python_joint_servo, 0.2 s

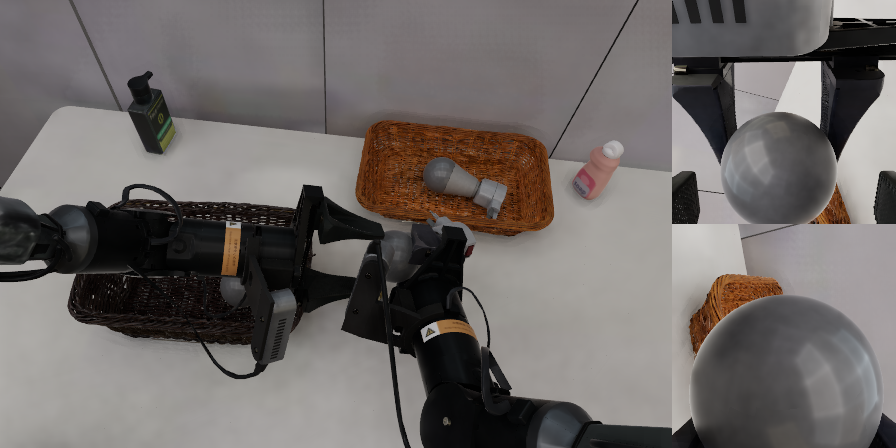R joints 57 90 -27 59 -53 -106, 307 -102 183, 92 21 -33, 37 -15 92, 51. L joints -31 105 -46 62 -53 38, 278 -45 199, 20 -94 -26, -36 17 -92, 74. Camera 0 -57 675, 56 8 -83, 15 -99 0
right.servo_j([0.995, 1.562, -0.464, 1.022, -0.923, -1.846])
right.gripper.move(0.051)
left.servo_j([-0.538, 1.824, -0.794, 1.085, -0.926, 0.667])
left.gripper.move(0.074)

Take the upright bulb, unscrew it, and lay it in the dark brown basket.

right.gripper.move(0.009)
left.servo_j([-0.574, 1.859, -0.842, 1.041, -0.891, 0.684])
left.gripper.move(0.076)
